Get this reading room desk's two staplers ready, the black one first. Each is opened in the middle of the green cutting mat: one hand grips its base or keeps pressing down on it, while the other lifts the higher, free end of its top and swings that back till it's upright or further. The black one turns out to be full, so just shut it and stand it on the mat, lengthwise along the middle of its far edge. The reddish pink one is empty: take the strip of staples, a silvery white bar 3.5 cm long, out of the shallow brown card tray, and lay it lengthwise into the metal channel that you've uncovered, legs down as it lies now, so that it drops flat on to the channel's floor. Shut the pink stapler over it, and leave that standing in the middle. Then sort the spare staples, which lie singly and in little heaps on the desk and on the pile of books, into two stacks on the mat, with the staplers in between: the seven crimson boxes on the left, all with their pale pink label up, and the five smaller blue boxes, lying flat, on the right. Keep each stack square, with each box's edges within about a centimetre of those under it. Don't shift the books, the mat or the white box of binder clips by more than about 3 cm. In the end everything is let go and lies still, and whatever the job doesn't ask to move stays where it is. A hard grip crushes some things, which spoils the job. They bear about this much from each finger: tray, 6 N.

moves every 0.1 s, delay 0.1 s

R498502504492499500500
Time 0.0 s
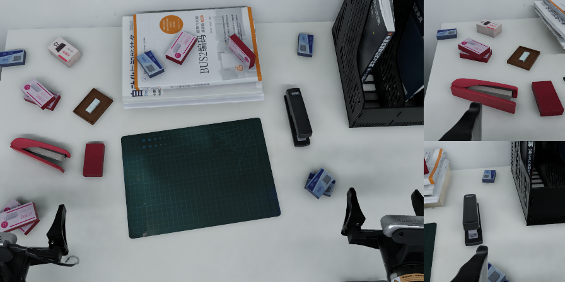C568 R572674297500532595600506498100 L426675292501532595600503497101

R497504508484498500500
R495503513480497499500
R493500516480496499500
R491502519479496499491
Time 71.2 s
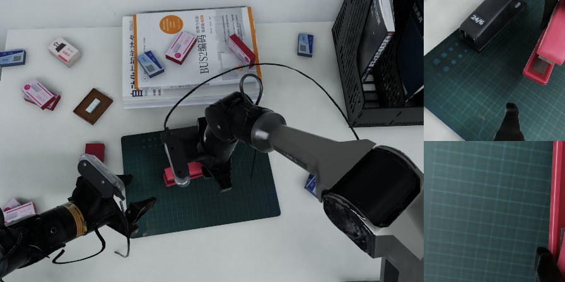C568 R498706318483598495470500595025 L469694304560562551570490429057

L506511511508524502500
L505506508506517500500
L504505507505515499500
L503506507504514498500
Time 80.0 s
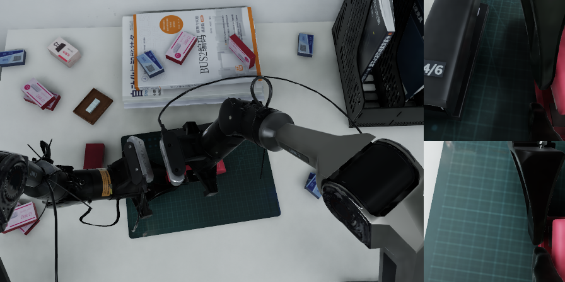C568 R485706315452587486471499596027 L482711315580554526531499405027

R500500498499499500495
R500500498499499500495
R500500498499499500495
R500500498499499500495
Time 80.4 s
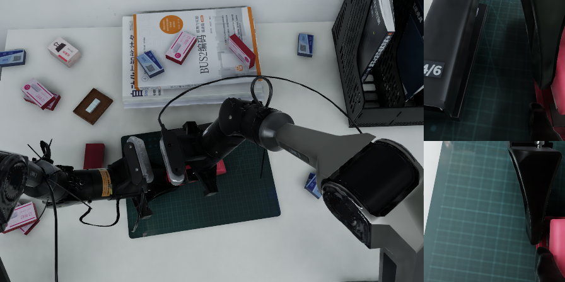C568 R485706315452587486471499596025 L482711314580554526531499405027

R500500498499499500508
hold
R504491499
R507482500500500499500
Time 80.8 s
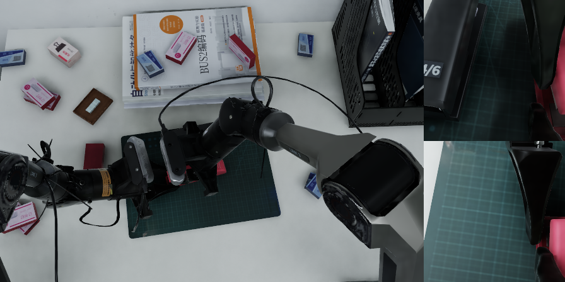C568 R486706315452586486471499596025 L482711314580554525531498405027

R513474502
R517470504
R521472506501499498500
R524476507
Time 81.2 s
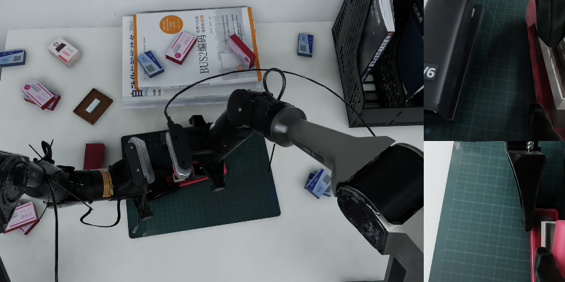C568 R490698315452586485471501596025 L482711314580554525530499405027

R527480508
R530483510
R531488511
R531492511502500498500
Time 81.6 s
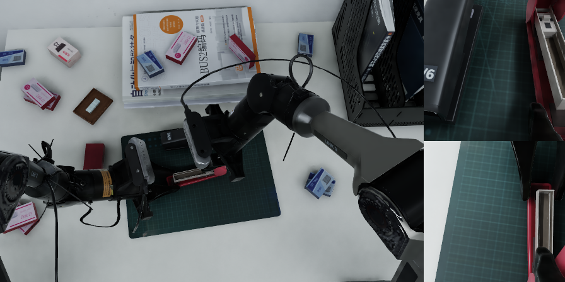C568 R498693317453587484470502595025 L482711314580555525530499405027

R523495509503501498500
R520498508503501498500
R518499508
R518500508
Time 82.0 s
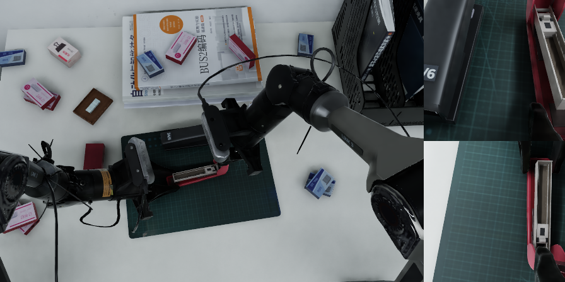C568 R505692319454587484470502595025 L482711314580555525530499405027

R516500507
R513500507
R512500507
R512500506
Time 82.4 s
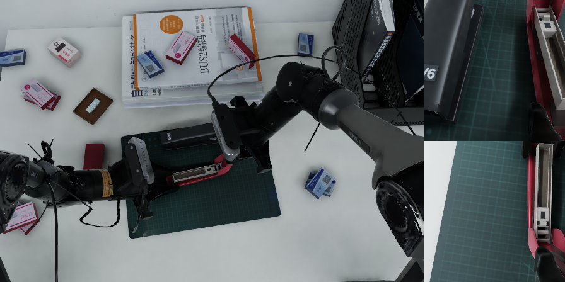C568 R509692320454587484469502595025 L482711314580554525530499405027

R512501506
R513502507
R510501506
R507500505
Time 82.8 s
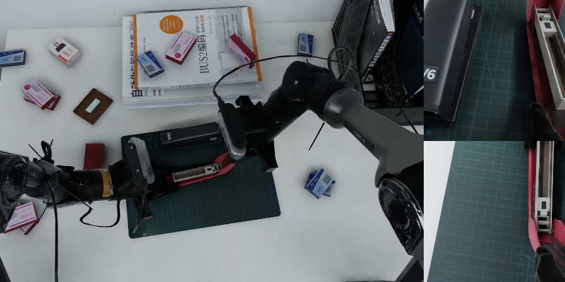C568 R511693321454587484469501595025 L482711314580554525530499405027

R505499505
R505499505
R505499505
R505499505
R504499504
R504499504
